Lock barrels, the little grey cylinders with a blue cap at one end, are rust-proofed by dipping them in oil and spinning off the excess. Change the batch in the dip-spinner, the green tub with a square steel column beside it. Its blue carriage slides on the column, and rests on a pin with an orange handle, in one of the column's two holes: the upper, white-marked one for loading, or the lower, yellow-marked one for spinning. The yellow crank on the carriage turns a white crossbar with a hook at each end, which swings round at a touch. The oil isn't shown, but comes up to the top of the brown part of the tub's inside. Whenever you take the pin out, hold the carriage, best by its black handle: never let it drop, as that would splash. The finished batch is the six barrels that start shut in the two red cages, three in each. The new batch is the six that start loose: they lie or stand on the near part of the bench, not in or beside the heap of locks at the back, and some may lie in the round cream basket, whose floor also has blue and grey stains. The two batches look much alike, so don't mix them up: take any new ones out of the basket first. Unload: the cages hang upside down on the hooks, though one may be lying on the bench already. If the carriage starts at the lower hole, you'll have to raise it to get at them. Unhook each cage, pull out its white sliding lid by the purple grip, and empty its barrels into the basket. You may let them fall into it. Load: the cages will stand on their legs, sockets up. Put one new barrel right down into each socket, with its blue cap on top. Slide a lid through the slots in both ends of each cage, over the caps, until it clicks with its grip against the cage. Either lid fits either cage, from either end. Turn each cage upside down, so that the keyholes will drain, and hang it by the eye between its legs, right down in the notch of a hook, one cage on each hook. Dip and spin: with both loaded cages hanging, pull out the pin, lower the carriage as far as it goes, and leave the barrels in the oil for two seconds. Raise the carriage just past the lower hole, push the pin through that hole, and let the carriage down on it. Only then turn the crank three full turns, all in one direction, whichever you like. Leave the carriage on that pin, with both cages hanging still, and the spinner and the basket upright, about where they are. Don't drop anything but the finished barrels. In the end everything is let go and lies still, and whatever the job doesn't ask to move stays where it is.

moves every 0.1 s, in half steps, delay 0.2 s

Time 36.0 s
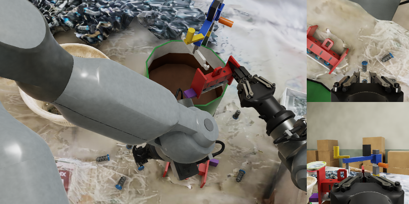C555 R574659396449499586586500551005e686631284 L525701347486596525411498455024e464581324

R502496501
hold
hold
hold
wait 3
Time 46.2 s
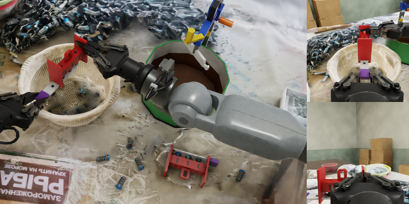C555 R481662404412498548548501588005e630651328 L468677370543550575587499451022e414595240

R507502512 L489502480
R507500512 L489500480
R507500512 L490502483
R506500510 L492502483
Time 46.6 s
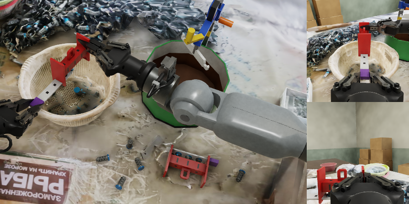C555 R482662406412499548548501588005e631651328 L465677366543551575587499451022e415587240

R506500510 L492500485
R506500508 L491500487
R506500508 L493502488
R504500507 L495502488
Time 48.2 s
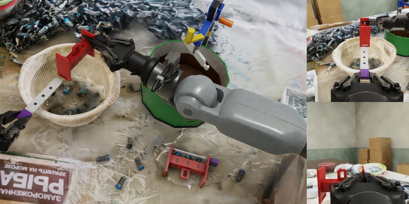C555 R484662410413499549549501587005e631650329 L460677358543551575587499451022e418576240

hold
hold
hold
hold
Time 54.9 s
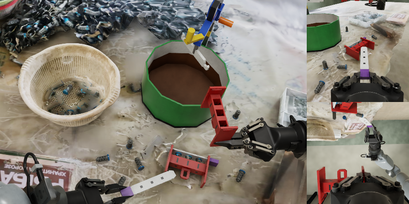C555 R558660340401500488512500401005e686617291 L521701324579550536543497410022e414616238

hold
hold
hold
hold
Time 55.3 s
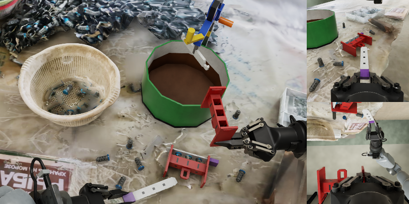C555 R558660340401500488512500401005e686617291 L522704323578552535542499409022e415621237

L500514500
L500524500
L498528499
L498526501
L499520502
L499512502
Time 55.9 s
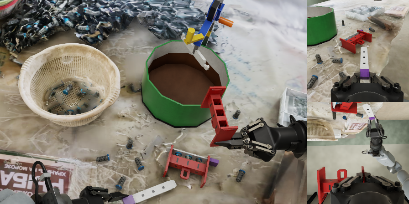C555 R558660340401500488512500401005e686617291 L522708322578552535542499409022e416624236

L498510501
L498506501500500500514
L499502502500500500511
L499500502500500500509
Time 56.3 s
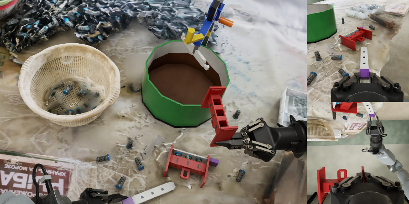C555 R558660340401500488512500401005e686617291 L522711322578552535542499409022e417627235

hold
hold
hold
hold
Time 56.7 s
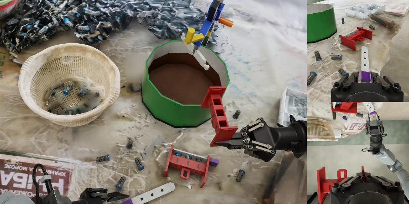C555 R558660340401500488512500401005e686617291 L522711323578552535542499409032e417627235

L496488499
L494476498
L494468498
L497470495
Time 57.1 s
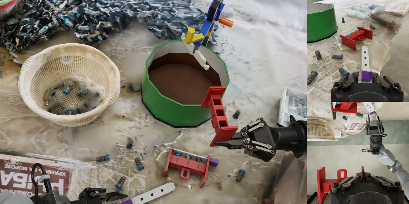C555 R558660340401500488512500401005e686617291 L521710323578552535542498409032e416625236

L497470495
L497472495
L499484498
L502494499
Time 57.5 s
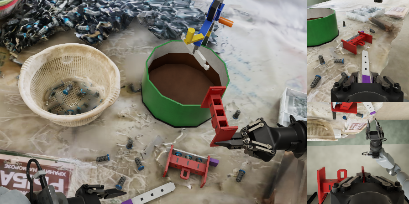C555 R558660340401500488512500401005e686617291 L520704322578552535542499409032e415618237

hold
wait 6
L496502515502496499500e503514497
L483508560506490493500e510552493
L470514608509484490500e521598493
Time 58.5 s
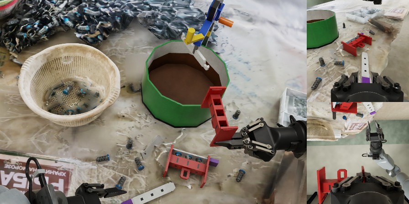C555 R558660340401500488512500401005e686617291 L520702322578552535542499409032e415618238

L465516640512480487500e534628503
L474514644511480484500e545630517
L484510624506482485500e546610527
L492506581505490491500e533570524
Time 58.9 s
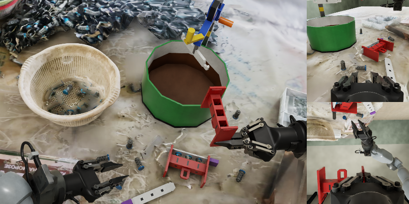C555 R558660340401500488512500401005e686617291 L517704343578542546551500414032e419635237

L495504534e515528513
L495502511
hold
hold
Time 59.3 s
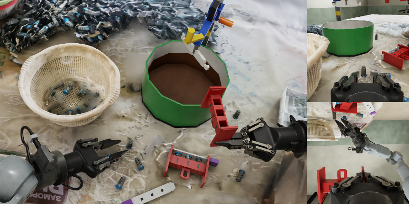C555 R558660340401500488512500401005e686617291 L516705357577536552557499418032e425649241

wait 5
L509508505
L516514511
L519518514
L517516515
L517514513
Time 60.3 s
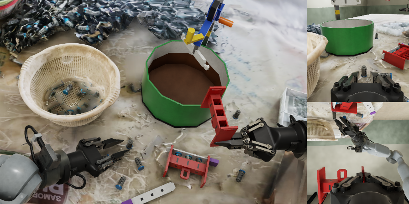C555 R558660340401500488512500401005e686617291 L518707358577536552556499417032e427651242

L514512510501498498500
L508510508
L507508506
L503502505500500500469
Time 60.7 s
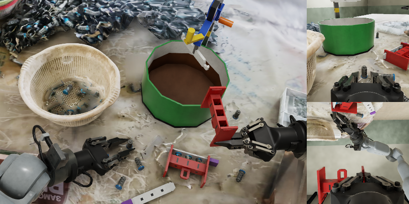C555 R558660340401500488512500401005e686617291 L521710360577536553557499418032e429655244

L499500502500500500469
L498500499500500500479
L500502500500500500487
L500500500500500500487
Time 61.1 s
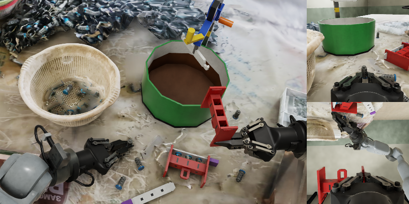C555 R558660340401500488512500401005e686617291 L522710361577536553557499418014e430656244

L498502499500500500487
L498490499
L498478499
L500466500
L502464501
L502466501
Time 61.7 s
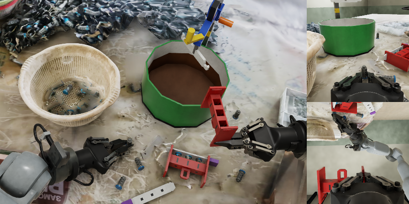C555 R558660340401500488512500401005e686617291 L521708361577536552557499418014e429655244

L500468500
L499478502
L499490502
hold
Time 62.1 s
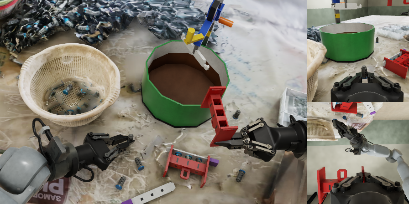C555 R558660340401500488512500401005e686617291 L521703361577536552557499418014e428653244

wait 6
L500500500530514521490
L500500500560528544490
L503500497569534550490
L505500495570534548490
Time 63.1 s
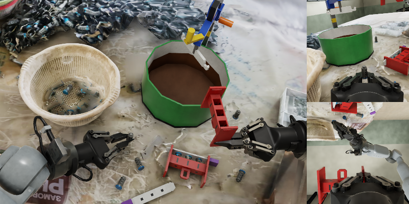C555 R558660340401500488512500401005e686617291 L521702362577536553550518415014e427652244

L505500497570534548490
L504502495569534550490
L503500497569534550490
L503500497570534548490
